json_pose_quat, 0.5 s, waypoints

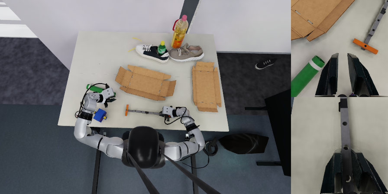R 236 -104 15, 4 76 -64, 100 -5 0, 13. L 296 203 122, 30 -59 -75, -90 -44 -1, 14. Camera 14 4 1000, 33 0 -95, 6 -100 2
{"right": {"position": [0.236, -0.104, 0.015], "rotation": [0.290, -0.658, -0.624, -0.306], "gripper": 0.013}, "left": {"position": [0.296, 0.203, 0.122], "rotation": [0.181, 0.792, -0.499, 0.302], "gripper": 0.014}}

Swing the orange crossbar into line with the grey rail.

{"right": {"gripper": 0.000}, "left": {"position": [0.307, 0.199, 0.120], "rotation": [0.170, 0.781, -0.550, 0.241], "gripper": 0.000}}
